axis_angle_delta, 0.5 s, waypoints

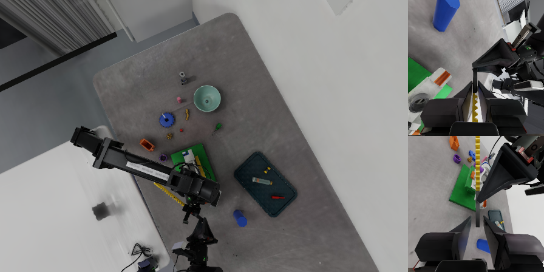R 295 -228 125, 47 68 -57, 75 3 66, 25. L 288 -180 145, -29 -66 -69, -58 -45 68, 10. Camera 413 -17 936, 5 10 -99, 88 -47 0

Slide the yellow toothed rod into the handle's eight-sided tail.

right position: 0.2 -0.2 -0.1; rotation: -0.75 -0.35 -0.56 1.0; gripper: 0.0
left position: -0.1 -0.1 0.2; rotation: -0.80 0.28 -0.53 1.1; gripper: 0.0
